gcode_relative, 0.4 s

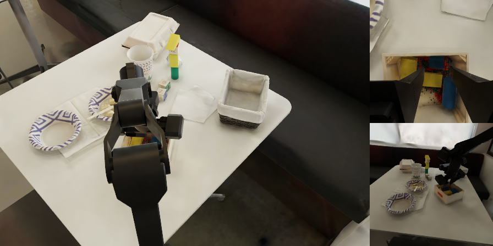R 388 -96 65, 21 -22 -95, -48 -87 10, 44. Camera -118 -2 737, 59 -22 -77, -34 -94 0

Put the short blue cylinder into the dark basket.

G91 G1 X5.4 Y-6.9 Z-31.7 A-0.5 B-0.1 C0.1 S0.0
